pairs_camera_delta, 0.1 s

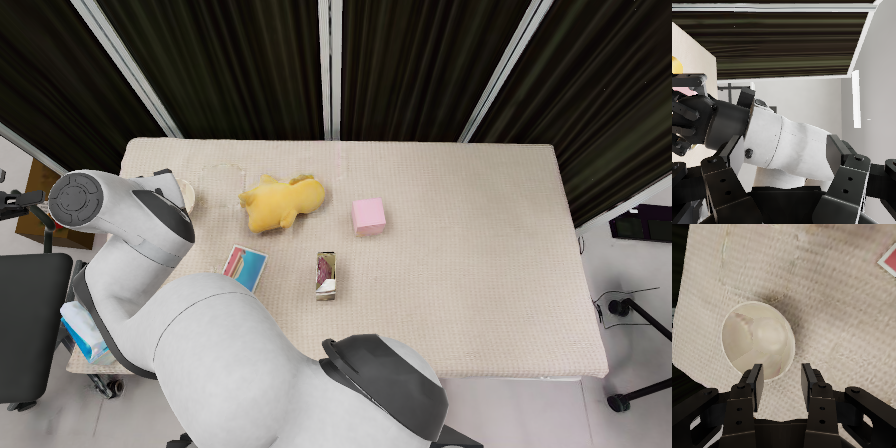R -375 -27 773, -15 1 99, 34 94 4, 32. L -508 -58 572, 98 -19 0, -6 -35 -93, 65. Camera 871, 1 -36 -93

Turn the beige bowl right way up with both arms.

done
